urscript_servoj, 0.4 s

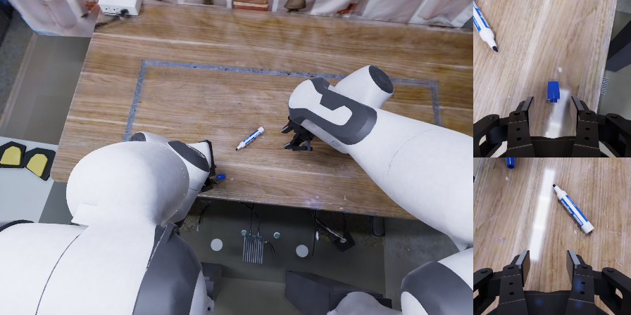R joints 48 14 -28 -132 50 138 -163, 476 -12 117, -7 41 -91, 99 16 0, 40. L joints -20 3 16 -159 -69 154 93, 362 201 53, 10 -41 -91, -97 -24 1, 40. Camera 148 108 934, 30 3 -95, 9 -100 0
servoj([0.8292, 0.2528, -0.4830, -2.2990, 0.8779, 2.4118, -2.8531]) # right
rq_move(136) # right
servoj([-0.3432, 0.0608, 0.2859, -2.7747, -1.2097, 2.6805, 1.6281]) # left
rq_move(136) # left

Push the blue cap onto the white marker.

servoj([0.8281, 0.2528, -0.4819, -2.2990, 0.8776, 2.4122, -2.8531]) # right
servoj([-0.3592, 0.1016, 0.2587, -2.7553, -1.3000, 2.6925, 1.6593]) # left
rq_move(160) # left
